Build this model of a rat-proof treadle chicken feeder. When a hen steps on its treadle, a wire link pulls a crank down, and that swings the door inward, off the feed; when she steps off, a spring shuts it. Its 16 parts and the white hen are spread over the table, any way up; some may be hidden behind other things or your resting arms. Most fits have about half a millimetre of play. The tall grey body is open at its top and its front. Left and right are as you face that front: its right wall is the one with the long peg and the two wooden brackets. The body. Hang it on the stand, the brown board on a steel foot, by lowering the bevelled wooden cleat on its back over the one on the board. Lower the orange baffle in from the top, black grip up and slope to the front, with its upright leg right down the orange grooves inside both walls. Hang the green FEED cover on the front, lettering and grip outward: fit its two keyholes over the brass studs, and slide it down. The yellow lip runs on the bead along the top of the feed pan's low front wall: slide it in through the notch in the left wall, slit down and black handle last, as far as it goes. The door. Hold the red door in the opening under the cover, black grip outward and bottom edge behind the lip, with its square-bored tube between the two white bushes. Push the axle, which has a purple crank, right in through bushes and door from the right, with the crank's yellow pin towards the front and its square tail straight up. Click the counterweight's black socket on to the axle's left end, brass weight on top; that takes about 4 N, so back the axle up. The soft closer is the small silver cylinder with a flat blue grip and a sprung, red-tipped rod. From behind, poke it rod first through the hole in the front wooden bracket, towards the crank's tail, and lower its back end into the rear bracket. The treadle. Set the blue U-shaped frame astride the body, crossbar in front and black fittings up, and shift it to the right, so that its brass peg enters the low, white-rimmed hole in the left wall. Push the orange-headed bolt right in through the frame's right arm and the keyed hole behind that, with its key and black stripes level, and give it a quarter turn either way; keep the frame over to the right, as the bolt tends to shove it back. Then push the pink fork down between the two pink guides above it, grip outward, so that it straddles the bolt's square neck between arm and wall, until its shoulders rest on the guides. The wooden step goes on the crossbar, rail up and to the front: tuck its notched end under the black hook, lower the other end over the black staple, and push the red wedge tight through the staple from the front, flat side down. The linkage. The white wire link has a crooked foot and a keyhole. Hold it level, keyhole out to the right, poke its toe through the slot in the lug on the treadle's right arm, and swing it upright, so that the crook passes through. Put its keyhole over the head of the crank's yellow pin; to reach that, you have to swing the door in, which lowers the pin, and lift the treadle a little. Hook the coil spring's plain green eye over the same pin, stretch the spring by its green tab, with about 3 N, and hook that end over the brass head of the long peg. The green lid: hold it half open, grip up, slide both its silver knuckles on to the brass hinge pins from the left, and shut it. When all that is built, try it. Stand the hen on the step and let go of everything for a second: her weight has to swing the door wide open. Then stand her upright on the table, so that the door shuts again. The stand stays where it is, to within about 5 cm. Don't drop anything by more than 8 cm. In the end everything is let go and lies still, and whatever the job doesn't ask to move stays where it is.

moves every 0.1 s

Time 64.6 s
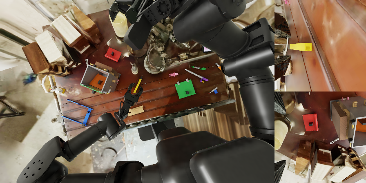C589 R480601318441579517432440542095e593581277 L500671268535561572410500543042e421581179

L506512513
L505510511
L503507508
L502504506
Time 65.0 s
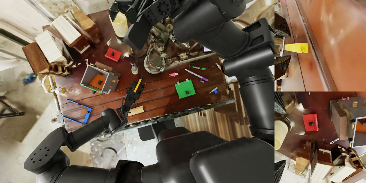C589 R480601318441579517432440542095e593581277 L502674271535561571410500544041e422582187

L500502504
L500501502
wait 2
L499500502
L499500502
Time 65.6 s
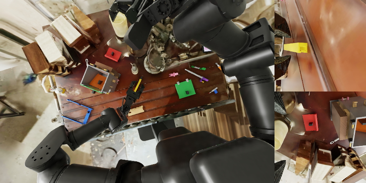C589 R480601318441579517432440542095e593581277 L503675272535561571410500544041e422583188

hold
hold
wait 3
L500500500499500500460
L500500500499500500460
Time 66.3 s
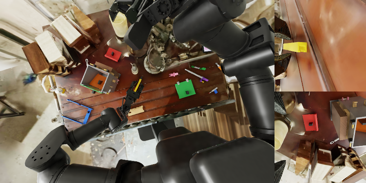C589 R480601318441579517432440542095e593581277 L502675272534561571410501543023e422583188

L500498500500500500469
L501499499500500500488
L501499500500500500488
L500500500500501500488
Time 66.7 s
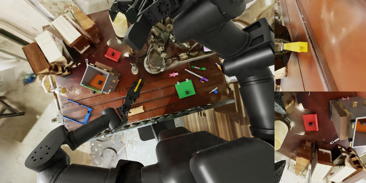C589 R480601318441579517432440542095e593581277 L502675272534561571410501543014e422583188

hold
hold
hold
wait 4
R502513490500496503500 L500491500
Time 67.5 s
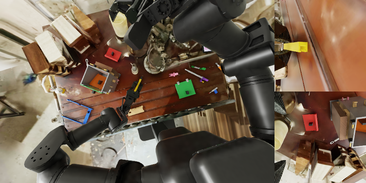C589 R480602317440578517432439541095e594583277 L502674272535561571410500544014e422582187

R504525481501492505500 L500481500
R503538466501492507500 L498477489493498493490
R499540455501494509500 L495479480486498487490
R495542445500496509500 L488484475484495483490
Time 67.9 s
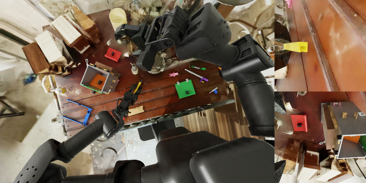C589 R479613303430570513437430532095e603596274 L501668264542567562410519540014e421578175

R494542442500498510500 L485487474483492481490
R492543439499499509500 L482491472483490479490
R492546439497501508500 L480490475486488479490
R490548442496502507500 L474494477488485479490
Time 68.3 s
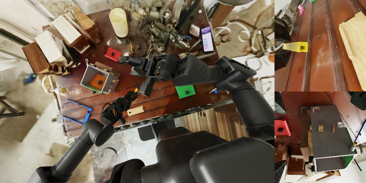C589 R476629282421559515448421533095e609612265 L495665252555564553418554520014e424577154

R490552444495503505500 L474495478490483479490
R490545458493503502500 L471498478491481479490
R490537468492501500500 L471498479492481479490
R494518487496501500500 L468499482494479479490
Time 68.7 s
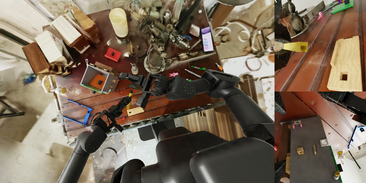C589 R472644268419558513451423541095e608622256 L484662244559552562438578494014e431577138

R498507494 L467500484495478480490
L464501486496477481490e520502472
L463501490498477481490e519504476
L460501496499476482490
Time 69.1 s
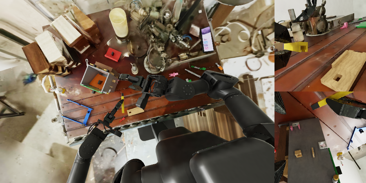C589 R472645267419558513451423541095e608623256 L470661239549538578469592475014e438577127

L457501499499476483490
L453501504500475484490
L450502508501474485490
L446502515501474487490
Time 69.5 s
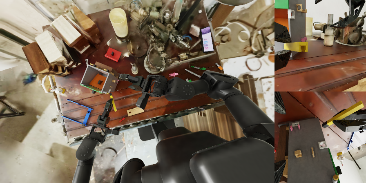C589 R472645267419558513451423541095e607623256 L450661242525528593502596470014e442581124

L442503520500475488490
L442504527500477491490
L443504531500479494490
Re501496504 L446502536501482497490
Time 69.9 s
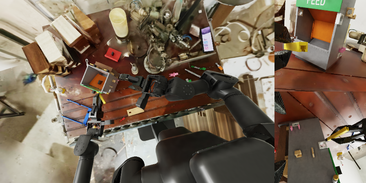C589 R472645267419558513451423542095e607623256 L425663252496527596523594475014e442588127

Re501495505 L447502539502483500490e494529519
L454501539503485504490e495531522
L459499538504486507490
L470497533505487508490
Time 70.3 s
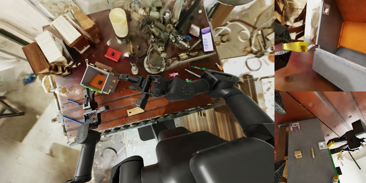C589 R472645267420558513451423542095e607622257 L405665265472522594521596483014e440599135

L478495528506489509490
L488495521507489511490
L491494515508488512490
L499495510508489510490
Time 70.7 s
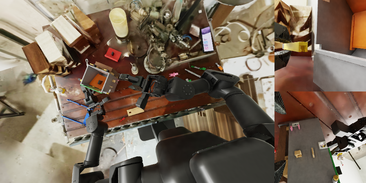C589 R472645267420558513451423541095e608622257 L399662272455507589506600495014e442611142

L501494506507491508490
L502497503504495504490
hold
hold
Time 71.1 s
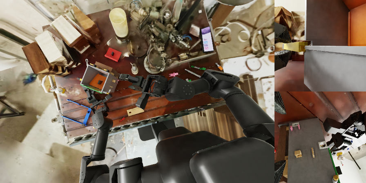C589 R472645267420558513451423541095e608622257 L400661273449500586501600500014e446617145

hold
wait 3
L502500500
L505500499501501500490
L507500499501502499490
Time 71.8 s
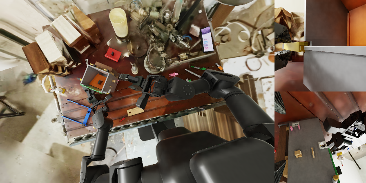C589 R472645267420558513451423541095e608622257 L401661273449499586500600501014e446617145

L504501499
L502501499
L502500499
L503500499
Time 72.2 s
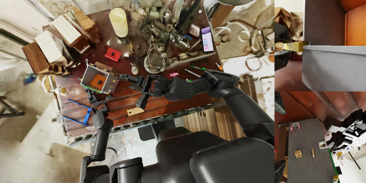C589 R472645267420558513451423541095e608622257 L402661273450500587501600501014e446617144

L503500499
L503500499
L504501498
L504501498
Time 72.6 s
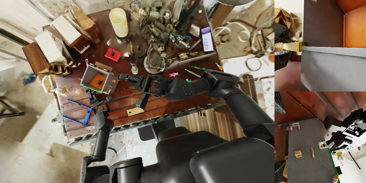C589 R472645267420558513451423541095e608622257 L402661272450499587501600501014e446617144

L504501498
L505501498
L506501498
L507501497
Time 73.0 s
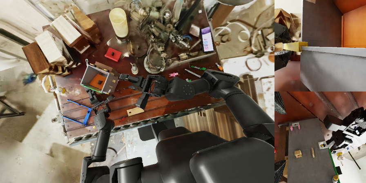C589 R472645267420558513451423541095e608622257 L404661272450500586501600501014e447617143

L507501497
L507501498
L506501498
L506501498
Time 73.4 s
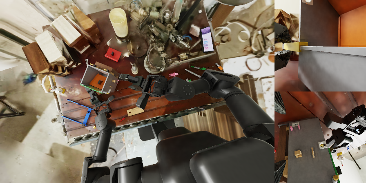C589 R472645267420558513451423541095e608622257 L406661271450500586501600501014e447617142

L507501498
L507501497
L507501497
L506501498
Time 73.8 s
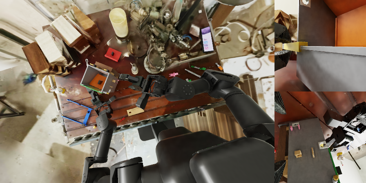C589 R472645267420558513451423541095e608622257 L408661270450500587501600501014e448617142

L506501498
L507501497
L507501497
L506501498
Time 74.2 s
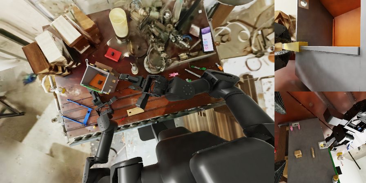C589 R472645267420558513451423541095e608622257 L409661269450499587501600501014e449617141

L506501498
L507501497
L507501497
L505501498
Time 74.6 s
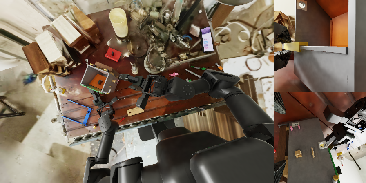C589 R472645267420558513451423541095e608622257 L411661269450499587501600501014e449618140

L505501498
L505501498
L504501499
L502501499
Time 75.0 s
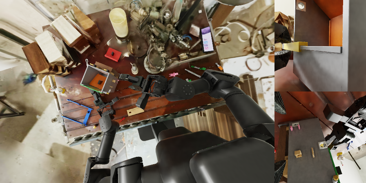C589 R472645267420558513451423541095e608622257 L412661268450499587501600501014e450618140

L502501500
L502501500
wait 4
L501501500500501500514
L501500500500500500513
L500500499500500500511
L499500499500500500505
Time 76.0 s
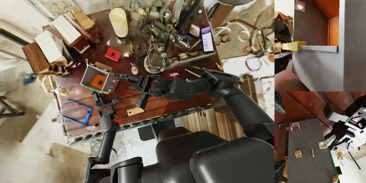C589 R472645267420558513451423541095e608622257 L413661268450500587501600501025e450618140

hold
L498499500
L498499500
L498499500
L498499500
L498499500
L498499500
L498499500
hold
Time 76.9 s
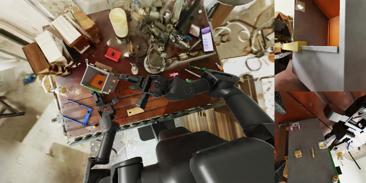C589 R472645267420558513451423541095e608622257 L413661268450500587501600501026e450617139

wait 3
L504501491
L509501483
L506500480494505499500
L500498481489509498500
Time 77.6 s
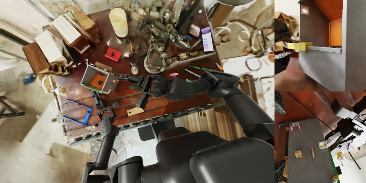C589 R472645267420558513451423541095e608622257 L414661262454505589502600496026e447611135

L490499488486512498500
L486505495485513497500
L479507501484514498500
L476510503483515499500
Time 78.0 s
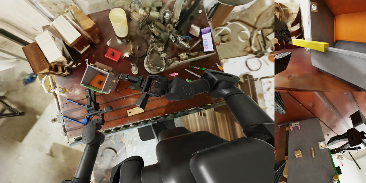C589 R472645267420558513451423541095e608622257 L409663262473526593505596474026e436592135

L473508507483515499500
L472507510483514498500
L474502513484513498500
L475498514485513499500
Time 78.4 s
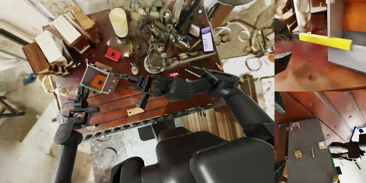C589 R472645267420558513451423541095e608622257 L400666266495549587501587451026e428583145

L480495515486513499500
L482493515486512499500
L487492513487512498500
L490490513488511498500
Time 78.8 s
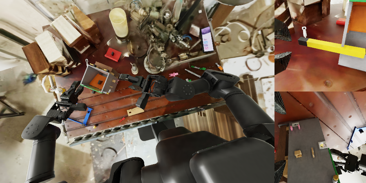C589 R472645267420558513451423541095e608622257 L396664271512566574494575435026e422577161

L495492510487511499500
L500493509487511499500
L505496505489509499500
L509502498491508499500
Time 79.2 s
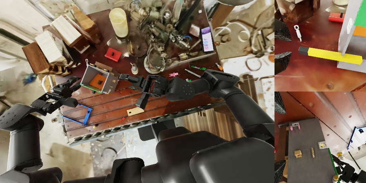C589 R472645267420558513451423541095e608622257 L398661275524576561485565425026e420573177

L509504494495504500500
L506503495
L504501497
hold
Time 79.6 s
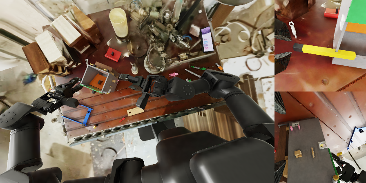C589 R472645267420558513451423541095e608622257 L400662273525578558484562423026e420573178

hold
hold
L502499499500500500475
L504499498500500500475
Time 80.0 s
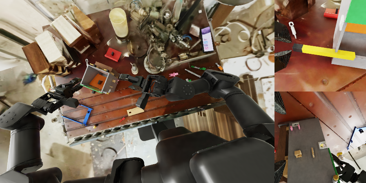C589 R472645267420558513451423541095e608622257 L400662273525578558484562423010e420573177

L505500497500500500483
L504500498
L504499498
L504499498
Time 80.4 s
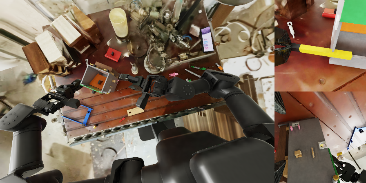C589 R472645267420558513451423541095e608622257 L402662272525578558484562423000e420573174

L506500497
L505500497
L506500498
L505500498
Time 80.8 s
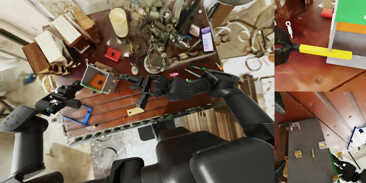C589 R472645267420558513451423541095e608622257 L403662272525578558484562423000e420574172

L506500497
L506500497
L504500498
L505500498
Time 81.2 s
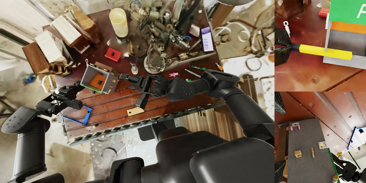C589 R472645267420558513451423541095e608622257 L406662271525578558484562423000e420574169

L506500497
L505500497
L504500498
L504500498
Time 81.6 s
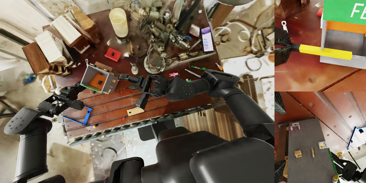C589 R472645267420558513451423541095e608622257 L407662270525578558484562423000e421575167

L505500497
L505500497
L505500498
L505500498
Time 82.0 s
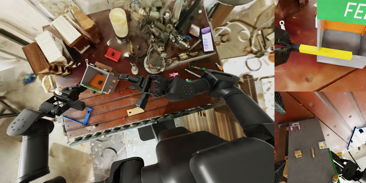C589 R472645267420558513451423541095e608622257 L409662269525578558484562423000e421576165

L505500497
L504500498
L504500498
L505500497
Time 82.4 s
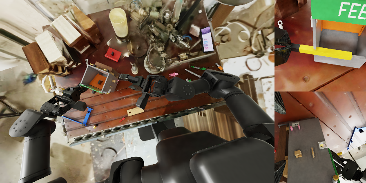C589 R472645267420558513451423541095e608622257 L411662269525578558484562423000e421576163

L505500497
L504500498
L504500498
L505500497
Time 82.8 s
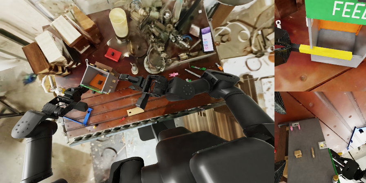C589 R472645267420558513451423541095e608622257 L413662268525578558484562423000e422577161

L505500497
L504500498
L504500498
L505500497
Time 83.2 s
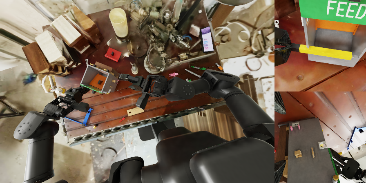C589 R472645267420558513451423541095e608622257 L415662267525578558484562423000e422578159

L506500497
L505500498
L504500498
L504500497
